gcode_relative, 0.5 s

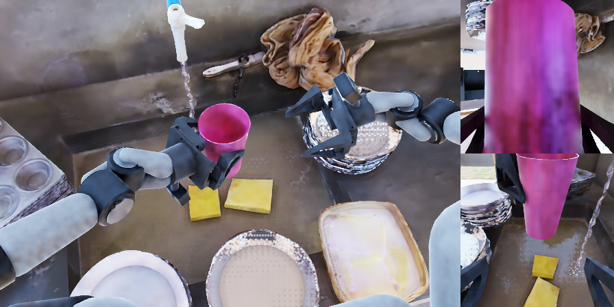R 393 -153 277, -4 98 -21, 100 4 0, 89. L 401 -11 289, 44 -82 -36, 88 48 -3, 78. Camera 22 70 906, 49 -12 -86, -24 -97 0

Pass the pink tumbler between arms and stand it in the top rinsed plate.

T1 G91 G1 X0.0 Y0.0 Z0.0 A0.0 B0.0 C0.0 S89.1
T2 G91 G1 X-12.5 Y-19.5 Z-0.7 A-0.2 B0.3 C-5.3 S71.8
